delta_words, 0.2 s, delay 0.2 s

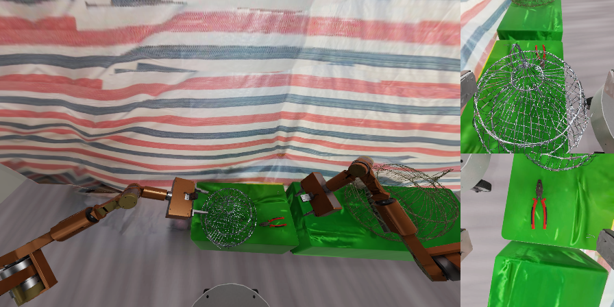R 327 669 258, -30 95 -3, -14 -1 99, 84. L -116 642 259, 84 53 5, 6 1 -100, 84. Base. Camera 998, 0 76 65, 100 0 0

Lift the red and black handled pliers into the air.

R right 0 L right 0 B520500500
